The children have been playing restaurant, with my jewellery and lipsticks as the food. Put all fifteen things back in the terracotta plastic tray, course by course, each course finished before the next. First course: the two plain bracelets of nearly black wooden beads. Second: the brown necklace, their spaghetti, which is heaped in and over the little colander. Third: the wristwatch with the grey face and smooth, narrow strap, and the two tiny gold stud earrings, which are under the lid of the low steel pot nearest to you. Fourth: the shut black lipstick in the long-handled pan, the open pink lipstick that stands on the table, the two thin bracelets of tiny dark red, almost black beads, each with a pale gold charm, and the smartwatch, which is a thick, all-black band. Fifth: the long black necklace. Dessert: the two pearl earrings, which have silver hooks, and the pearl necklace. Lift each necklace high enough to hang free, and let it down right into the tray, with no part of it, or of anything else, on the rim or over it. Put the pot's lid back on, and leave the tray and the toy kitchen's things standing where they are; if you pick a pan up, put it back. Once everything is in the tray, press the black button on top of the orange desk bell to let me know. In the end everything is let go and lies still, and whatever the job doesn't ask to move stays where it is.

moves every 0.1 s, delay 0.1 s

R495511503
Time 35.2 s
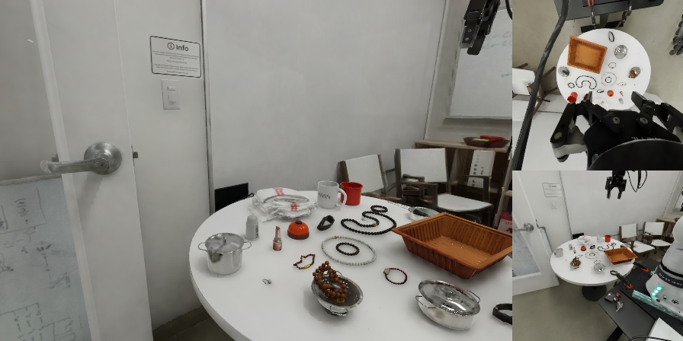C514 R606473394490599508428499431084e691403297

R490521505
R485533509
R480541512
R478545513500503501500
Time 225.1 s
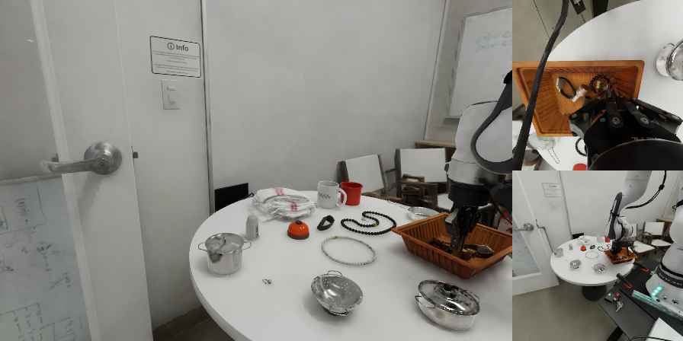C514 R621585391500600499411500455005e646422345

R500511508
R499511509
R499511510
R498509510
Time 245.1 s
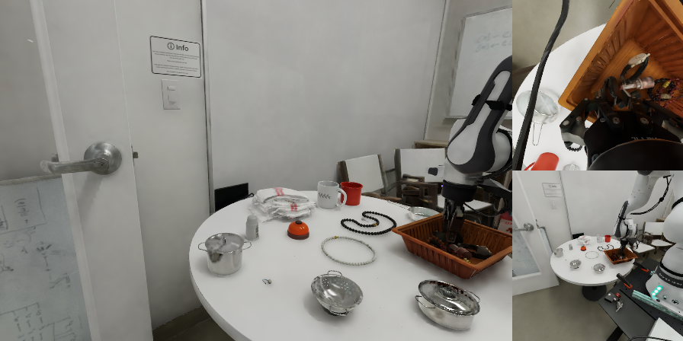C514 R640593422500600500457500410045e655433363

R503498497
R503498497
R502499497
R501499498
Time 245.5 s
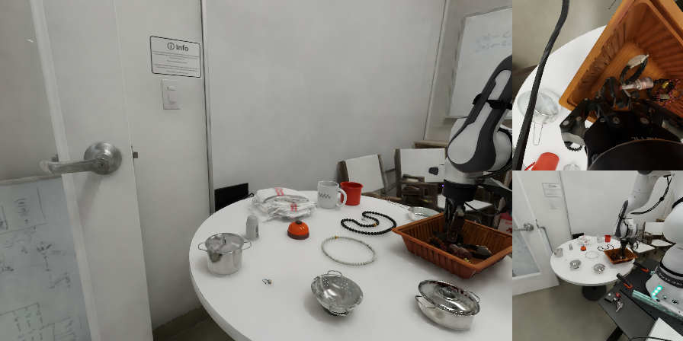C514 R640593422500600499456500410045e655433363

hold
hold
hold
hold
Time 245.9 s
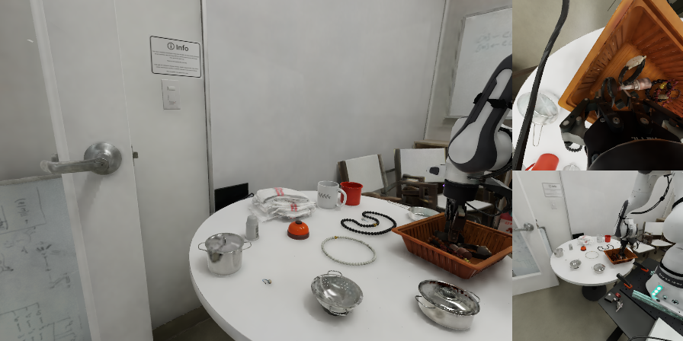C514 R640592421501600499456499410045e655433363

hold
R500489501500498500500
R500477501500496500500
R499459502500488500500
R498445501501480500500
R489448507501474500500
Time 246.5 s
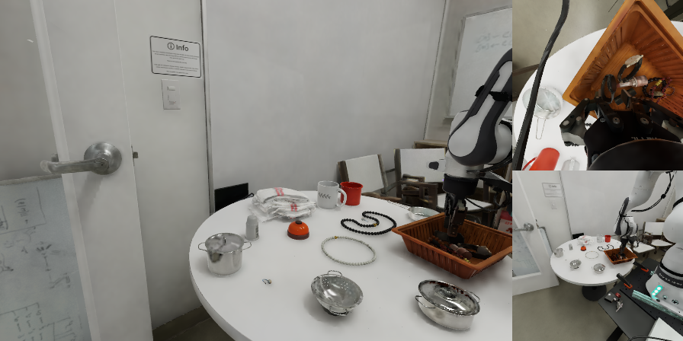C514 R639587422500600499460499409045e656429360

R481456512501472500500
R472472517500471500485
R465486522500471500485
R460498528500470499487
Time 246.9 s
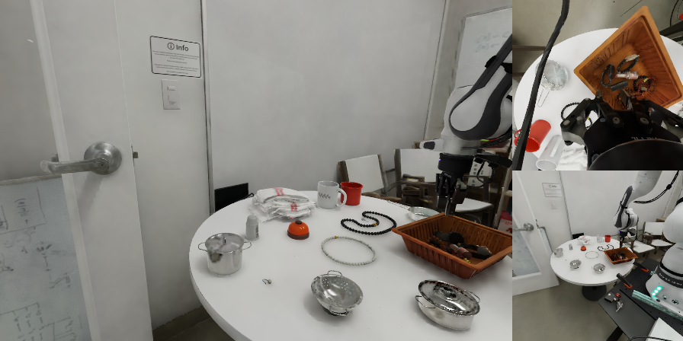C514 R634573425500600500483500401037e658422353

R459506533500470499500
R458513536500470499500
R458519537500471500500
R459525538500471500500
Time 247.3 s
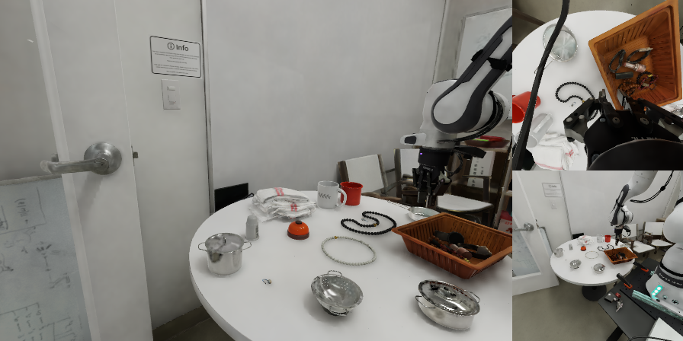C514 R622570430500600500510500401029e656424355

R461527536500472500500
R471525531500478500500
R478528526500481500500
R484529522500483500500
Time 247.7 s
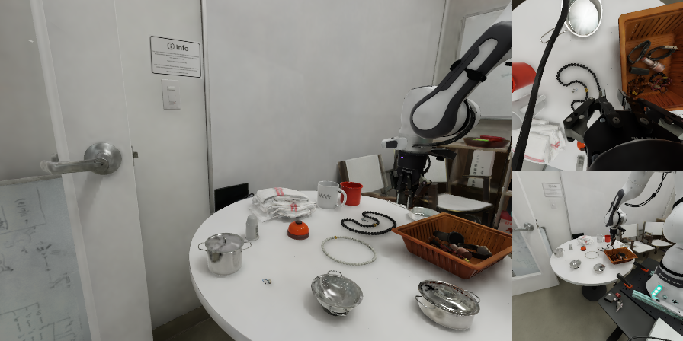C514 R611574437500600500533499406029e653431360

R487529519500484500500
R488528517500486500500
R490524516500488501500
R492521514500488501500
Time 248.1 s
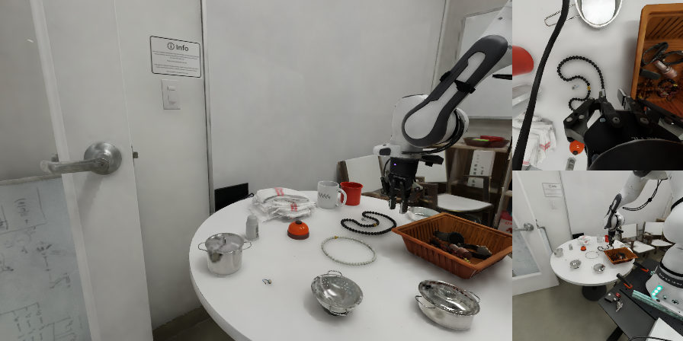C514 R608580439501600500544499410029e651436364

R495519513500488501500
R496519511500487501500
R497519510500487501500
R497519510500487502500
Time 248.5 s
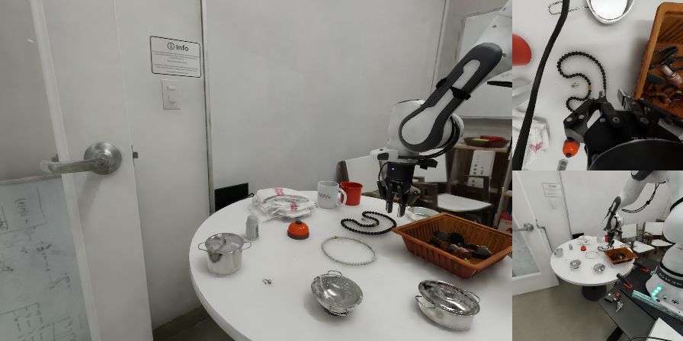C514 R607583440502600499552499415029e650439366

R497517510500489502500
R497514510501492502500
R496512511501495502500
R495510510501496502500
